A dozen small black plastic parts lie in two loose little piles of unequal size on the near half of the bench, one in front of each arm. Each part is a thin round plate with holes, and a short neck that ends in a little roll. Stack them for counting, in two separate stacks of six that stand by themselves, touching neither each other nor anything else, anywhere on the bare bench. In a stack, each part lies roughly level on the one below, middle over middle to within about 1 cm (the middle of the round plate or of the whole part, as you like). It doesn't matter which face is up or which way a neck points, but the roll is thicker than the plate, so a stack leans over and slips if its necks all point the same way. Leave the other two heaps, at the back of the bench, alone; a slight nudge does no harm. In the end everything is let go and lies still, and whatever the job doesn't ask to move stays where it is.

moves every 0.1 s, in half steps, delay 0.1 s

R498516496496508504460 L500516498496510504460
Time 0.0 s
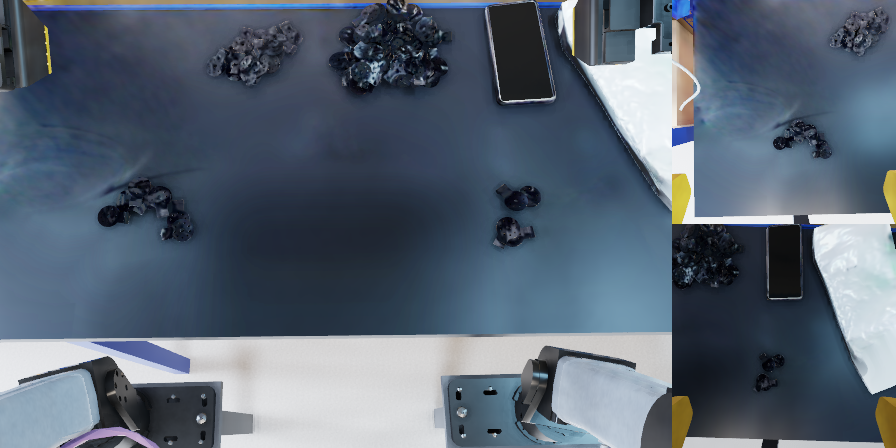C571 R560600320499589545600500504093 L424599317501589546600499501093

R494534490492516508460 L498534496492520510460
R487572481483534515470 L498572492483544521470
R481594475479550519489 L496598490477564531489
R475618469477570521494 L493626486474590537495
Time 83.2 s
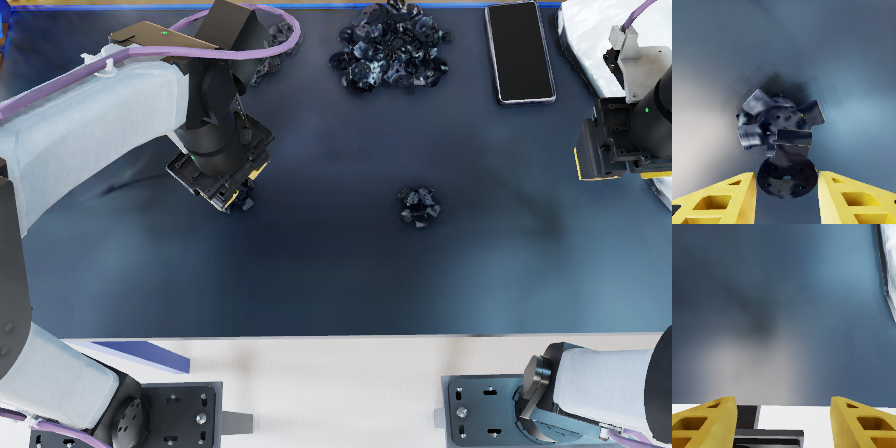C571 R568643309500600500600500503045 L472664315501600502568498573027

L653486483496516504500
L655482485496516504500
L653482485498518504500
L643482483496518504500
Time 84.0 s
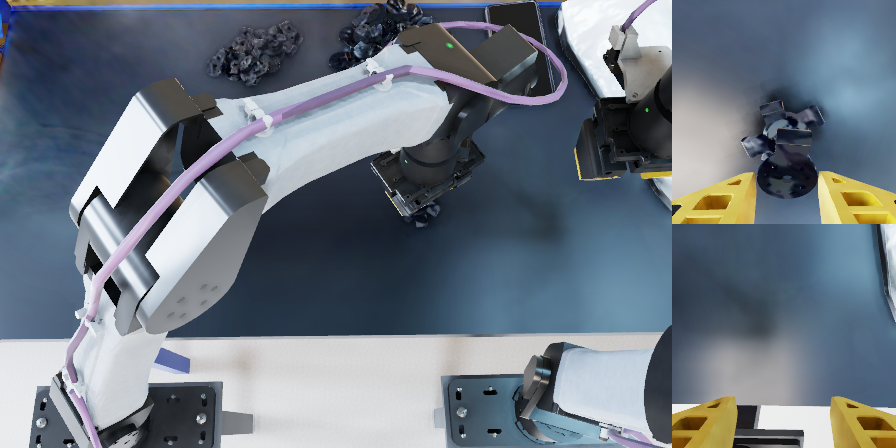C571 R568643309500600500600500503045 L521664312504600502585496552027

L495482488494498510500
L486486491496496508500
L488488493496496508500
L490488494498496506500
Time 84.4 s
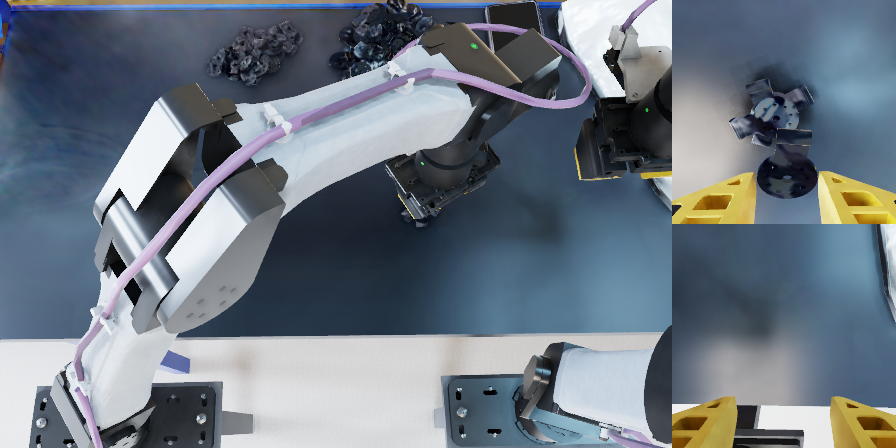C571 R568643309500600500600500503045 L523663311502600501586498551027

L492488494498496506500
L492490498498496504500
L494492500
L496498500
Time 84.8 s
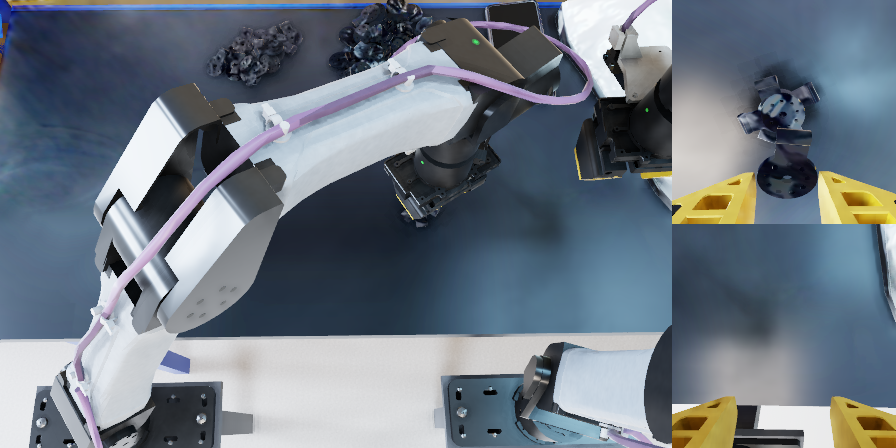C571 R568643309500600500600500503045 L523661310501600500585500552027

hold
hold
hold
hold
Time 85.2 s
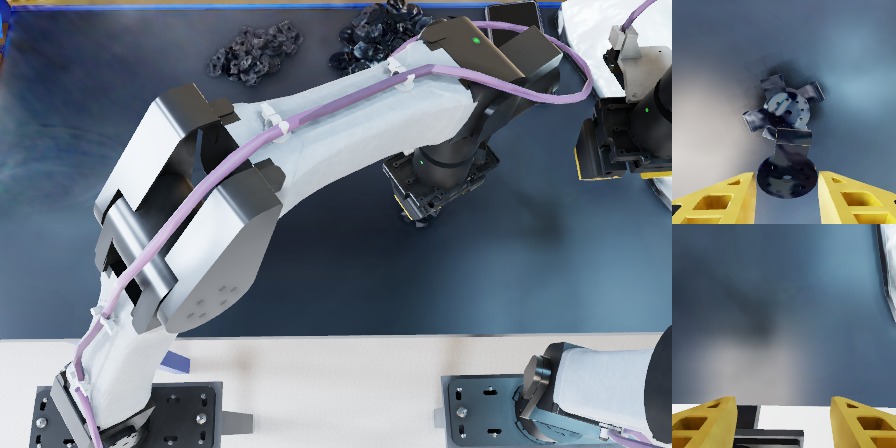C571 R568643309500600500600500503045 L522661310500600499585501553027

L496526510
L493550516
L493558516
L493558516
L497540516
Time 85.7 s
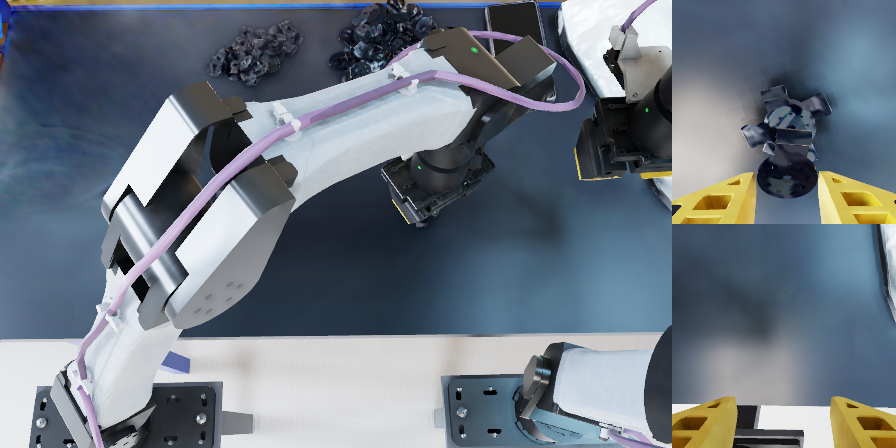C571 R568643309500600500600500503045 L521666310498600499585502553027

L501522514
L501512512
L496512508
L496512508
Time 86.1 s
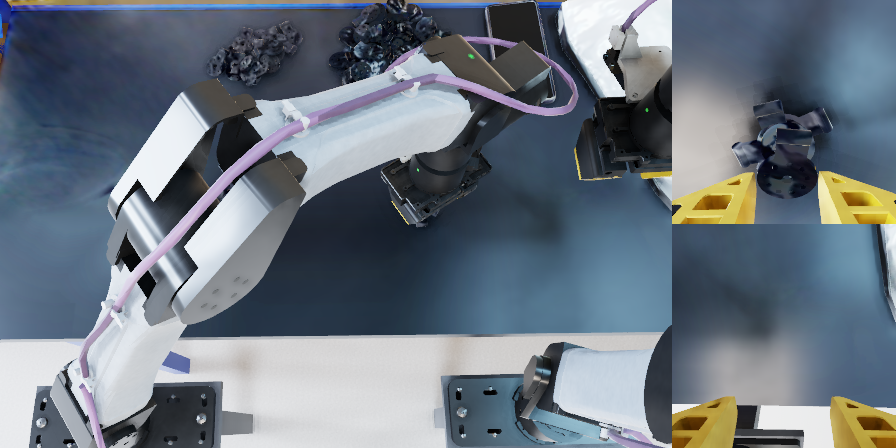C571 R568643309500600500600500503045 L522669311499600499584501554027

L496510506
L498502506
hold
L500496500502502500514
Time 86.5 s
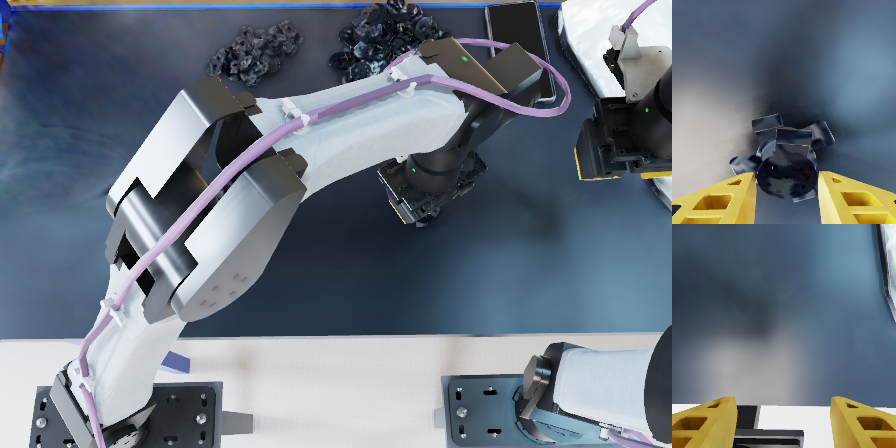C571 R568643309500600500600500503045 L521671312500600500585501553027

L500494500500500500510
L498468500500502502505
L496440498
L456416498500512500500
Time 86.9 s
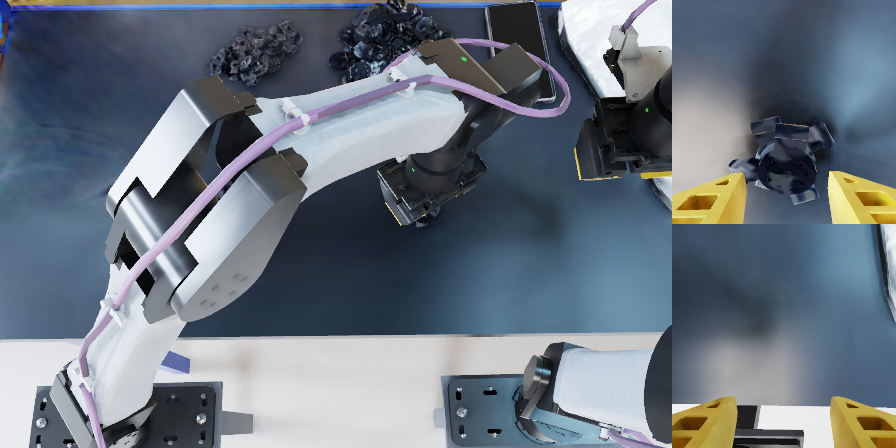C571 R568643309500600500600500503045 L521670313499600500585501552037

L418398498500524500500
L368412496500536500524
L346428495500544500524
L339456491500552500512
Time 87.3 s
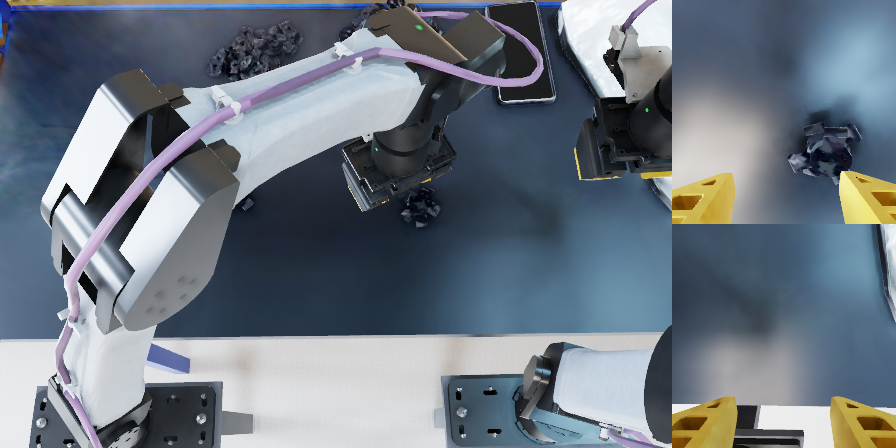C571 R568643309500600500600500503045 L504660314499600499591502542060

L348472493502558498500
L364460498504560496500
L376442506508560494500
L412438508510550492500
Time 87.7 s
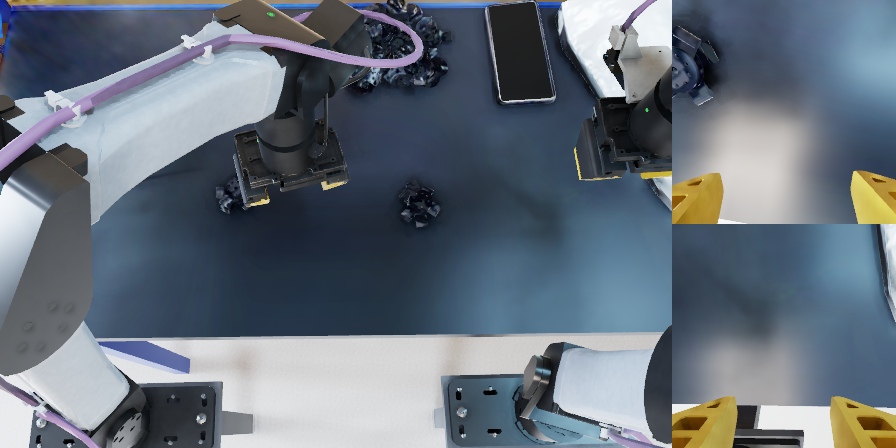C571 R568643309500600500600500503045 L478657314498600498598503521060

L434448497506542496500
L465468486500530500500
L485480481496520500500
L493482480496512500500
